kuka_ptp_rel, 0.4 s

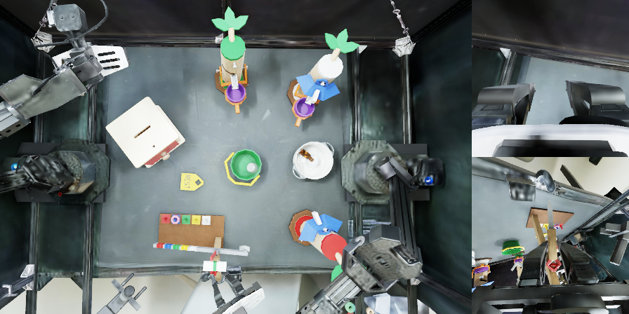R joints 44 40 -34 -40 83 -60, -278 19 141, 43 47 -77, -41 86 30, 17. L joints 41 -19 32 40 59 -76, 296 306 204, 63 12 -77, 18 -98 -1, 34. Camera 2 -3 852, 6 -3 -100, 0 -100 3

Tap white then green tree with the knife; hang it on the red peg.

R: PTP_REL {A1 0.04, A2 0.07, A3 -0.08, A4 -0.02, A5 0.02, A6 -0.35}
R: GRIP(40.5)
L: GRIP(34.2)
